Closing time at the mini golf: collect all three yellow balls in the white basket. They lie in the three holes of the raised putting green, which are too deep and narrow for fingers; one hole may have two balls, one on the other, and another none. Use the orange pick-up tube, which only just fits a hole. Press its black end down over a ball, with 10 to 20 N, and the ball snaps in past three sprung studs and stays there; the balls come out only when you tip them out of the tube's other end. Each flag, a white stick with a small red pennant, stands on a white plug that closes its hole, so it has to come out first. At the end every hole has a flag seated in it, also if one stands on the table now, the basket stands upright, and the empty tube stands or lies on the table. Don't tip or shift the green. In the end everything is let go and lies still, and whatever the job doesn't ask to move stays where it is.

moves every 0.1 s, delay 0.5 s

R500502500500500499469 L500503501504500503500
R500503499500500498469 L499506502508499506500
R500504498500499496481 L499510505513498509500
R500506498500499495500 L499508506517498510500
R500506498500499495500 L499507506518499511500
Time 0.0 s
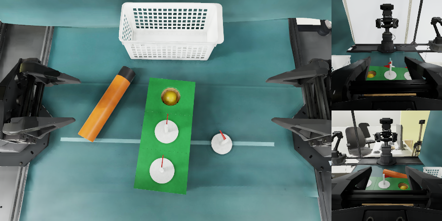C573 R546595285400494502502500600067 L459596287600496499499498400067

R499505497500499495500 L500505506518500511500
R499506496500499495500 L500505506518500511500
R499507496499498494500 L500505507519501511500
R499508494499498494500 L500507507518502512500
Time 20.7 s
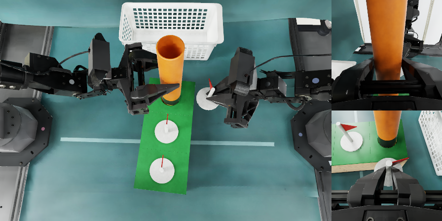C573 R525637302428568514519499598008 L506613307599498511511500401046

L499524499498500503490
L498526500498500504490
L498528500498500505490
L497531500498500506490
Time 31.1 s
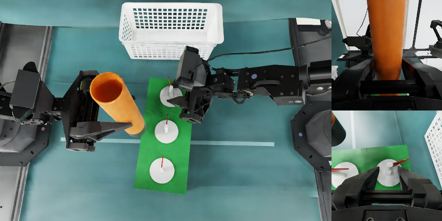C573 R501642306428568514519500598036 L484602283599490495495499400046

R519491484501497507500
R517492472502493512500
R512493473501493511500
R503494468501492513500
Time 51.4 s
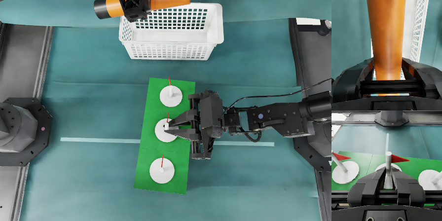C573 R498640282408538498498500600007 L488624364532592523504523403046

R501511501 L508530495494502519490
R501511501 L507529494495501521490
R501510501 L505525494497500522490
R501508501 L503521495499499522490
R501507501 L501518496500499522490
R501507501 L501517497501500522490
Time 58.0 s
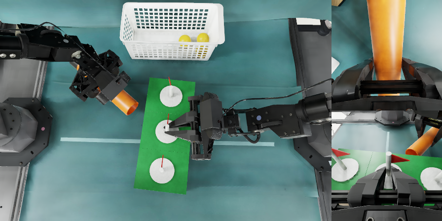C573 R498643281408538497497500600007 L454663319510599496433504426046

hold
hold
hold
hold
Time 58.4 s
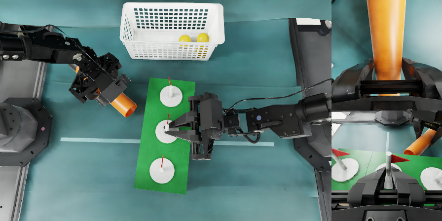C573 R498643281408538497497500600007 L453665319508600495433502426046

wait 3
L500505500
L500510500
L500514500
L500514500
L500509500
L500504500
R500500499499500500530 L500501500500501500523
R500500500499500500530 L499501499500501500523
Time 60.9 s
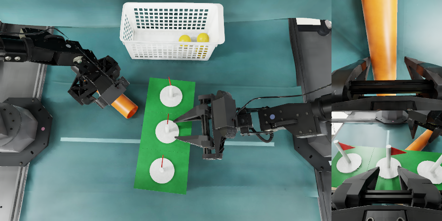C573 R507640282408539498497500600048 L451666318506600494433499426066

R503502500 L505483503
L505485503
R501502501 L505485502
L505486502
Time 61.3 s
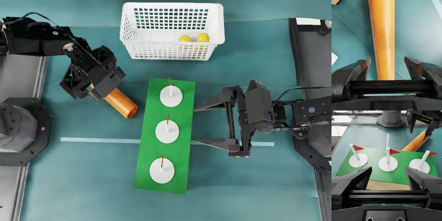C573 R518628282407538498497499600067 L451652318506600494433499426066

L506489502
L506492503
L505493503
L505493503
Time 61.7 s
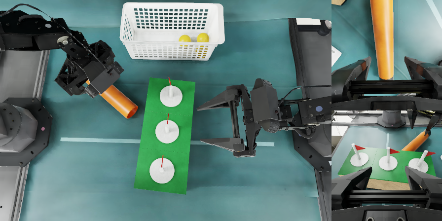C573 R518628282408538498497500600067 L451648318506600494433499426066

L505493502
L504495502
L502498501
hold
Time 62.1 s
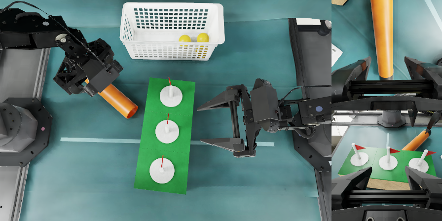C573 R518628282408539497497500600067 L451647318506600494433499426066

hold
hold
hold
hold
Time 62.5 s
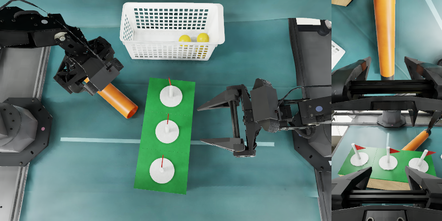C573 R518628282408539498497500600067 L452646318507600495433501425066

hold
hold
hold
hold
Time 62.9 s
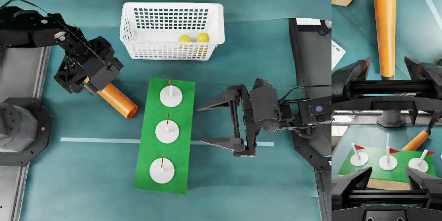C573 R518628282408539498497500600067 L452646318507600495433501425066

hold
hold
hold
hold
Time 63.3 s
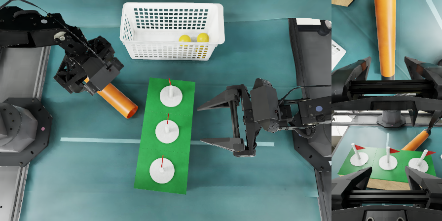C573 R518628282408539498497500600067 L452646318507600495433501425066

done
